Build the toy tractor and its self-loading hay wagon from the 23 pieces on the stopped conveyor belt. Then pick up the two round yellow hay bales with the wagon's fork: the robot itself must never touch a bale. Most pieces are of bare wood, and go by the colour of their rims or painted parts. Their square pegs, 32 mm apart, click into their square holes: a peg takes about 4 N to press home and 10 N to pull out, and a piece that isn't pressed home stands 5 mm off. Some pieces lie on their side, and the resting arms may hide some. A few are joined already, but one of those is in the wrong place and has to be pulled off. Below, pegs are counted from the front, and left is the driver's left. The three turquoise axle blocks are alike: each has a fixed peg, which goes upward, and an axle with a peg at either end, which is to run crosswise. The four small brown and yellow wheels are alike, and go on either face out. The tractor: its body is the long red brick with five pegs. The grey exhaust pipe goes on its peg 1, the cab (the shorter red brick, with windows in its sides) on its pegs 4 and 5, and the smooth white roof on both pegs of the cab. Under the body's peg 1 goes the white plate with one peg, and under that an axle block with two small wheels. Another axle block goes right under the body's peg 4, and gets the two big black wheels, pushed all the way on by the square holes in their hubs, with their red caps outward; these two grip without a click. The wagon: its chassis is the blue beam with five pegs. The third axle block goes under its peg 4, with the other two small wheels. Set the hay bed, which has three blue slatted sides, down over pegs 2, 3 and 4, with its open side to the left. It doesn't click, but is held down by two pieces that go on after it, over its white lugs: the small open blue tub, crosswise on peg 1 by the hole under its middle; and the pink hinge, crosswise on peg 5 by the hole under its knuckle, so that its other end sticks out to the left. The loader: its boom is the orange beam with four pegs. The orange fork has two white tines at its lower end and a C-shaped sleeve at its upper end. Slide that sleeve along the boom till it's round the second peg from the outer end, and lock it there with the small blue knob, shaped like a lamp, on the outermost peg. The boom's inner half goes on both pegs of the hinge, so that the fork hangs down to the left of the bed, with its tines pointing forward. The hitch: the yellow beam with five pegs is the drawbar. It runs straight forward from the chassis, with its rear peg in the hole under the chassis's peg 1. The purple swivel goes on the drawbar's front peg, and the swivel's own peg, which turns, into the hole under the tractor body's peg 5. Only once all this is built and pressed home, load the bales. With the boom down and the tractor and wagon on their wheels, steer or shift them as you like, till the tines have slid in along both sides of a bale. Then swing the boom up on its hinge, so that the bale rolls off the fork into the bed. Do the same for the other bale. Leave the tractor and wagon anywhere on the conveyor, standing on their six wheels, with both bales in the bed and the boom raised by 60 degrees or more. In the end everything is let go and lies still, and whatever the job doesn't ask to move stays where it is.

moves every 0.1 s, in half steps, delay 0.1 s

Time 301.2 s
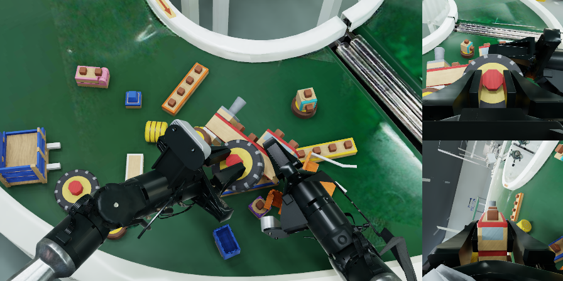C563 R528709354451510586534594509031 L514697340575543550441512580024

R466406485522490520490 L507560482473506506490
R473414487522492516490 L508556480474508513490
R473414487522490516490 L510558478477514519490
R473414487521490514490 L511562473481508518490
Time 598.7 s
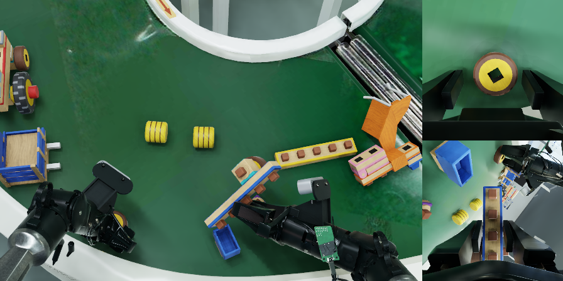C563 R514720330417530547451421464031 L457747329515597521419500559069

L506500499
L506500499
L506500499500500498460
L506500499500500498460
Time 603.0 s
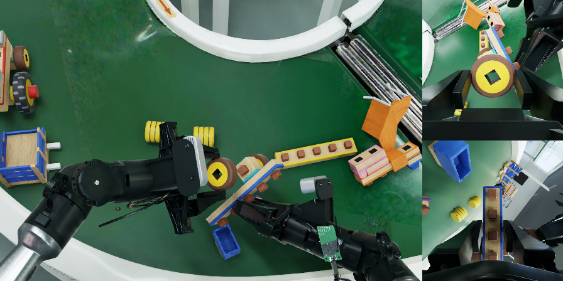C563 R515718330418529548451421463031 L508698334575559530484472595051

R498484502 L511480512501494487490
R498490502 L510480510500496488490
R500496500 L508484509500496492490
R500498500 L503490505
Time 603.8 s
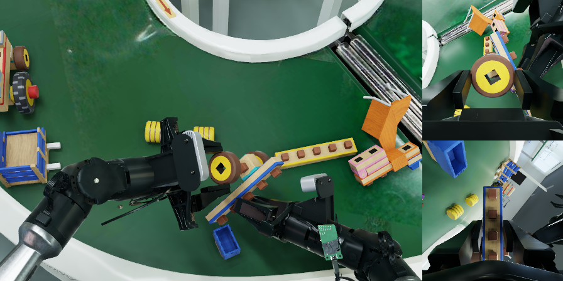C563 R514716330417528548451422461031 L510696336577555532480472594051

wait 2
L509498502504496507490
L520496506507492515490
L522498510510488520490
L519502514513488522490
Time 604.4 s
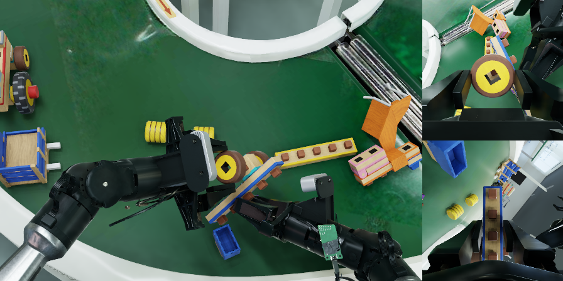C563 R514716330417528548451422461031 L512695336574557535480470593051

L516502517512488520490
L514500520514488520490
L512496520514488518490
R502500500 L510494520515490515490
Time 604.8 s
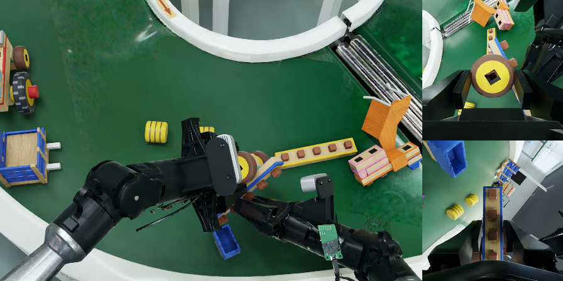C563 R514716330417528548451422461031 L516696336565565539479465591051

L502502512507492513490
R500500500 L496514503498494511490
L494512501500496508490
L493504506503498505490
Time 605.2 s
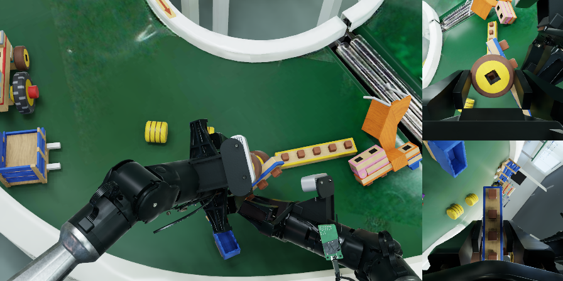C563 R515716330417528548451422461031 L517698336560569540478466591051

L494494509509498504490
L494492511511500504490
L494492511511500502490
L494492511511500502490
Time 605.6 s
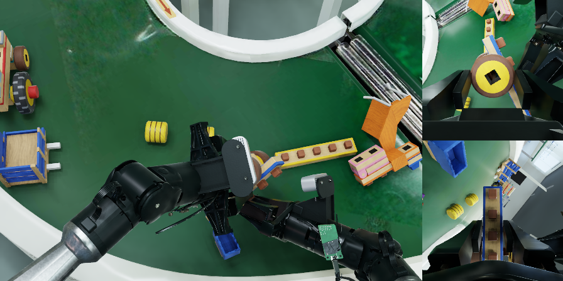C563 R515716330417528548451422461031 L517699336559570540477467592051

L494492509509500502490
L496492509508500500490
L499492504
L498492502
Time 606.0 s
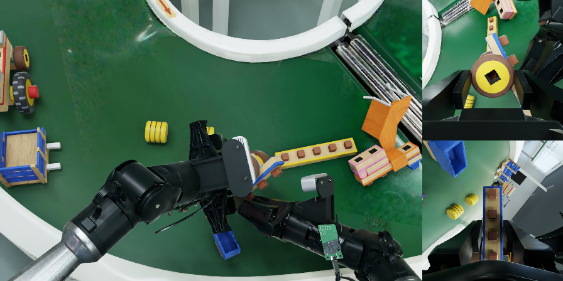C563 R515716330417528548451422461031 L517699337558570542478464591051

L498496500
hold
hold
hold
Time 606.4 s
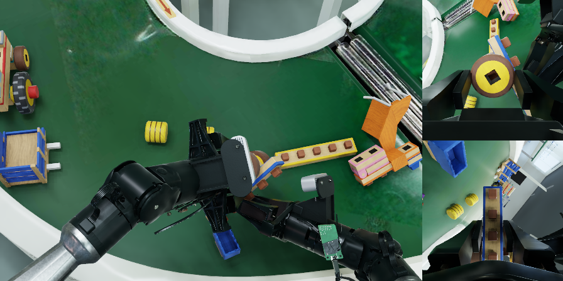C563 R515716330417528548451422461031 L516698337559569543478463590051

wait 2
L500502502
L502504502500498502490
R498500498 L505510505
R498498498 L507514505
L503516505
R500496500500500502490 L499520506
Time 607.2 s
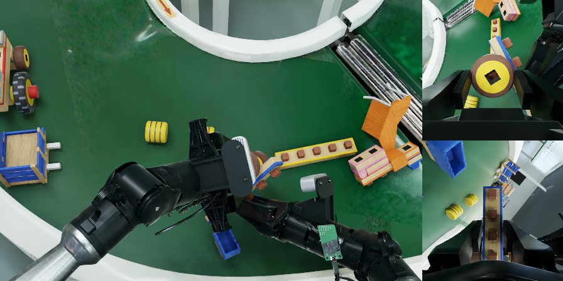C563 R514716330417527548451422461031 L517698338558568544477462590051

R502496502 L491522508
R502494502 L484526510497498505490
R497494496504498501490 L481522516496496503490
R494496491504494501490 L481514524498494502490
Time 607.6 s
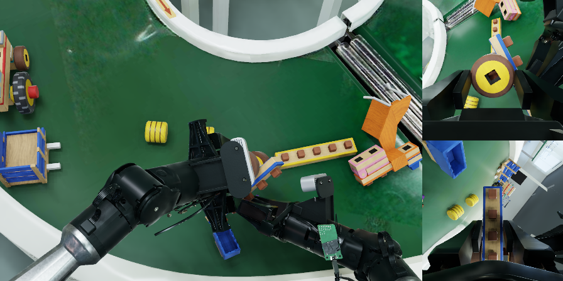C563 R514716330417528548451421462031 L516699338559568544478461589051

R495492495504496501490 L483516518498496502490
R498488498507498503490 L484522511497496505490
R500482502507500505490 L493532493493500507490
R503478505507500505490 L501538475489502508490
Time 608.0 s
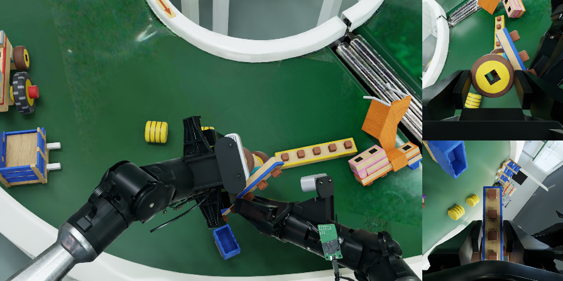C563 R515716330417528549451421462031 L514699340558567545476460589051

R500478502507498505490 L501536484491502506490
R495480497507496505490 L497528495493502504490
R485480489509492504490 L499522504495504495490
R478480482509488504490 L502520508494508489490
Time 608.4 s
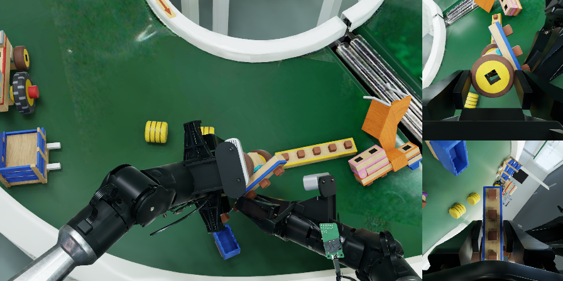C563 R515716331418528550451421463031 L514701339558568544478461589051

R463466469513482505490 L509530502491510488490
R451452459516476509490 L516538497492514491490
R445446452519474510490 L513544495493512495490
R440438447523472512490 L509550494490512500490
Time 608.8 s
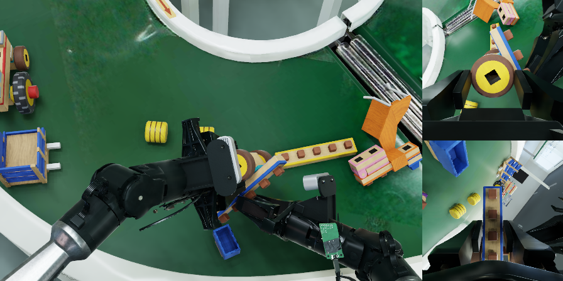C563 R515716331418529549451421464031 L515700339566563541480462590051

R445438450523472512490 L507554493484500503490
R447438452523472512490 L505554495478490504490
R450436453523472512490 L503554495479490506490
R449436451525472511490 L503554493484496511490
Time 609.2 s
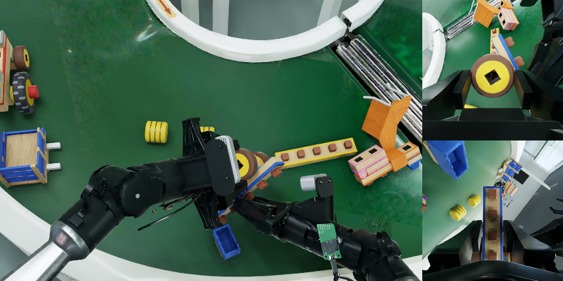C563 R515717331418529549450421465031 L516700339568561541478464590051

R460448463520478510490 L503544493490502510490
R470458474518482507490 L503536495491504508490
R477464478517486505490 L504532497493504504490
R482468483515488505490 L504528497493504504490
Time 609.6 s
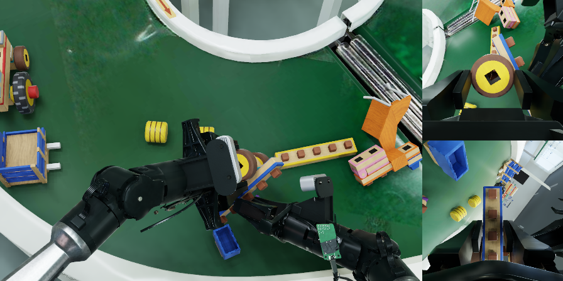C563 R514717330418530549450421465031 L516700339567561542477463590051

R482468483515488505490 L504528497491502504490
R487474486513490503490 L504526497490502502490
R490478490511492504490 L502524498490500502490
R492480491509492504490 L502520498492500502490
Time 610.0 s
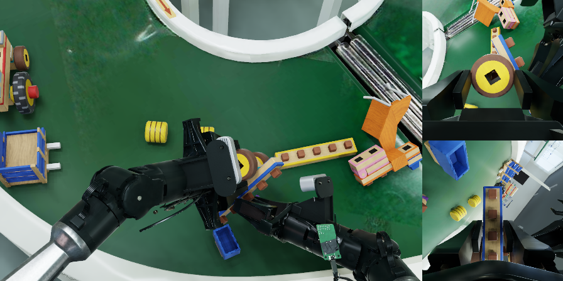C563 R515717330418530549450421464031 L516700339567561542479462590051

R494484493509494502490 L503518495492500502490
R497488495507496503490 L502516498492500500490
R500490498506496501490 L502514498492500500490
R500492498506496501490 L502512498492500500490
R499492496504496501490 L501514496492500500490
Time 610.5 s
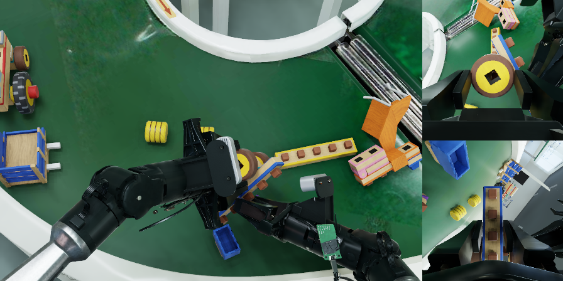C563 R515717330418529549450421463031 L516700339568561542479462590051

R499492496504496501490 L503514495492500500490
R499492496 L503514495492500500490
R497490496 L503512495492500500490
R497490496 L502512498492500500490
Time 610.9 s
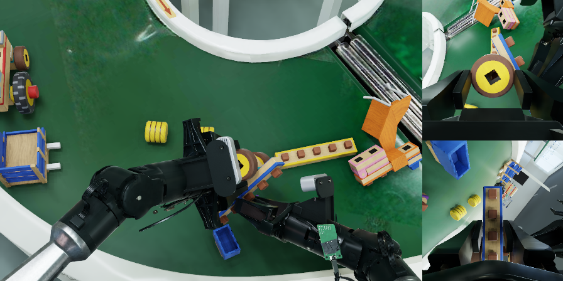C563 R515717330418530549450422463031 L516700339568561541479462590051

R498492498 L501512496492500502490
R498492498 L501512496494500501490
R497494496 L502512498
R495494497 L502510498
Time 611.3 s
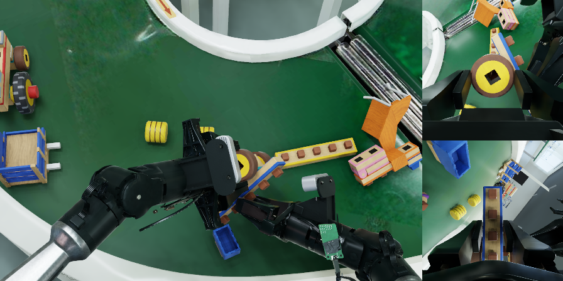C563 R515717331418529549450422463031 L516700339568561541478464591051

R495494497 L502508498
R493494497 L502508498
R493494497 L500508500
R495494497 L500506500
